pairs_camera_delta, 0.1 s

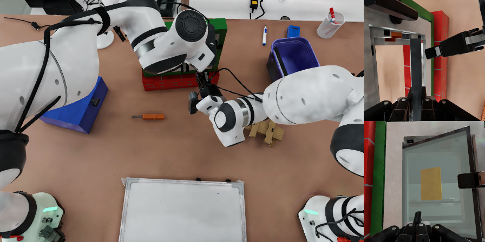R 58 -220 907, -38 -86 34, 2 -37 -93, 0. L 1 -234 829, -5 -8 100, 8 99 8, 15. Camera 927, 1 -38 -93

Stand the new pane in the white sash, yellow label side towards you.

R: position x=-1 y=-1 z=+0 rotation rx=-0.2 ry=+0.4 rz=-0.3 | L: position x=+0 y=+0 z=+0 grip=-15
